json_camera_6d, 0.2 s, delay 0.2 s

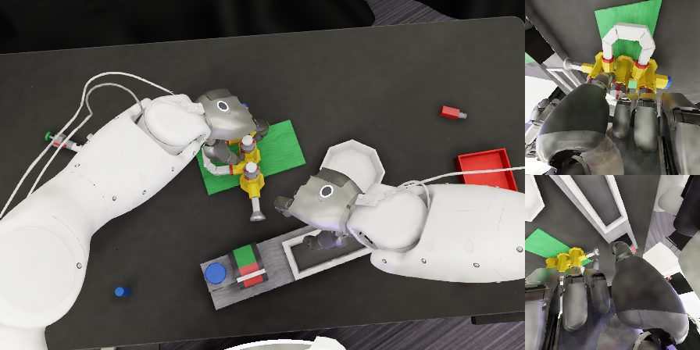R 63 83 835, -14 34 93, 56 80 -21, 42, tips -51 -72 201, -49 -122 199, -28 -76 99, -8 -78 92, 10 -84 81. L -29 -50 925, 14 34 93, 58 -79 20, 29, tips -43 81 199, -43 122 200, -19 77 101, 2 79 94, 19 86 84. Camera 956, 0 -25 -97
{"right": {"position": [0.063, 0.083, 0.835], "rotation": [0.814, -0.495, 0.304, 0.563, 0.800, -0.207], "gripper": 0.042, "thumb": [-0.051, -0.072, 0.201], "index": [-0.049, -0.122, 0.199], "middle": [-0.028, -0.076, 0.099], "ring": [-0.008, -0.078, 0.092], "little": [0.010, -0.084, 0.081]}, "left": {"position": [-0.029, -0.050, 0.925], "rotation": [-0.802, -0.514, 0.305, 0.582, -0.788, 0.202], "gripper": 0.029, "thumb": [-0.043, 0.081, 0.199], "index": [-0.043, 0.122, 0.200], "middle": [-0.019, 0.077, 0.101], "ring": [0.002, 0.079, 0.094], "little": [0.019, 0.086, 0.084]}}

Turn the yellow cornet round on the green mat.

{"right": {"position": [0.063, 0.082, 0.835], "rotation": [0.815, -0.494, 0.304, 0.563, 0.800, -0.207], "gripper": 0.044, "thumb": [-0.051, -0.073, 0.201], "index": [-0.049, -0.122, 0.199], "middle": [-0.028, -0.076, 0.099], "ring": [-0.008, -0.078, 0.092], "little": [0.010, -0.084, 0.081]}, "left": {"position": [-0.028, -0.052, 0.925], "rotation": [-0.925, -0.286, 0.249, 0.342, -0.913, 0.224], "gripper": 0.000, "thumb": [-0.043, 0.081, 0.199], "index": [-0.043, 0.122, 0.200], "middle": [-0.019, 0.077, 0.101], "ring": [0.002, 0.079, 0.094], "little": [0.019, 0.086, 0.084]}}
